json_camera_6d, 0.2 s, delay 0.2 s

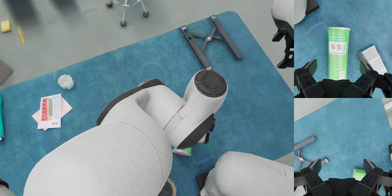R 388 -134 670, 0 36 93, -5 93 -36, 85. L 137 96 766, 2 39 92, -97 -21 11, 85. Camera 891, 0 -36 -93
{"right": {"position": [0.388, -0.134, 0.670], "rotation": [0.999, 0.042, -0.017, -0.045, 0.931, -0.363], "gripper": 0.085}, "left": {"position": [0.137, 0.096, 0.766], "rotation": [-0.234, 0.899, -0.371, -0.972, -0.208, 0.109], "gripper": 0.085}}

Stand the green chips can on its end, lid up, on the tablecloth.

{"right": {"position": [0.388, -0.134, 0.670], "rotation": [0.999, 0.043, -0.016, -0.046, 0.931, -0.363], "gripper": 0.085}, "left": {"position": [0.152, 0.095, 0.775], "rotation": [-0.238, 0.905, -0.352, -0.971, -0.222, 0.088], "gripper": 0.085}}
